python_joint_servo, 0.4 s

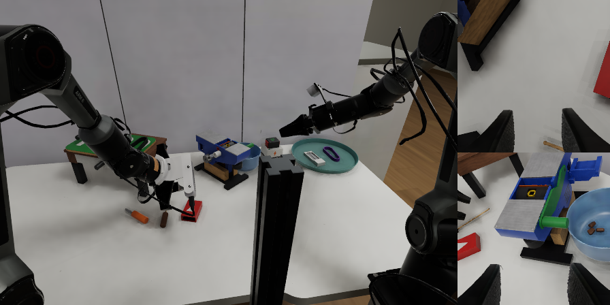R joints -13 106 -58 76 63 -107, 393 -202 185, 37 80 -46, 76 -55 -34, 41. L joints -23 112 -44 30 -18 42, 372 94 71, 55 -43 -71, -79 0 -61, 29. Camera -224 70 498, 85 -16 -50, -18 -98 0
right.servo_j([-0.234, 1.844, -1.021, 1.333, 1.106, -1.864])
right.gripper.move(0.041)
left.servo_j([-0.400, 1.961, -0.766, 0.524, -0.310, 0.726])
left.gripper.move(0.029)

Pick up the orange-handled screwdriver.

right.gripper.move(0.042)
left.servo_j([-0.440, 1.900, -0.820, 0.457, 0.077, 0.980])
left.gripper.move(0.030)
